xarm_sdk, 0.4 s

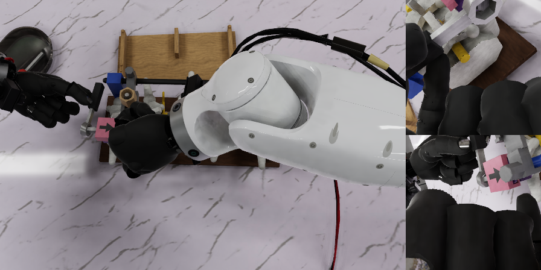R 366 100 136, 44 11 -89, 27 -96 1, 42, tips -25 -113 211, -14 -165 206, -24 -125 103, -9 -127 94, 10 -120 89. L 441 202 97, -6 -100 4, -1 -4 -100, 12, tips 3 150 191, 4 160 183, -15 136 94, 0 135 82, 16 127 79. Camera 151 -2 700, 35 2 -93, 0 -100 -2
right.set_servo_cartesian([366.1, 100.4, 136.4, 179.1, -26.8, 16.0])
right.set_gripper_position(380)
right.move_thumb(-25.3, -113.0, 211.1)
right.move_index(-13.8, -165.0, 205.5)
right.move_middle(-24.2, -124.9, 103.2)
right.move_ring(-8.6, -126.9, 94.0)
right.move_little(9.8, -120.1, 89.3)
left.set_servo_cartesian([441.4, 202.2, 97.1, -87.6, -0.4, 176.3])
left.set_gripper_position(106)
left.move_thumb(2.6, 150.1, 190.6)
left.move_index(4.1, 159.8, 183.2)
left.move_middle(-14.8, 135.7, 93.9)
left.move_ring(0.3, 135.5, 82.4)
left.move_little(15.9, 126.5, 79.4)

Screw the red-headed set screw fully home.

right.set_servo_cartesian([366.1, 100.3, 136.3, 179.1, -26.8, 16.0])
right.set_gripper_position(410)
right.move_thumb(-24.8, -113.4, 211.0)
right.move_index(-13.4, -164.4, 205.2)
right.move_little(9.7, -120.1, 89.2)
left.set_servo_cartesian([440.4, 204.7, 96.1, -87.5, -1.1, 179.4])
left.set_gripper_position(0)
left.move_thumb(2.4, 149.8, 190.9)
left.move_index(4.0, 160.0, 183.4)
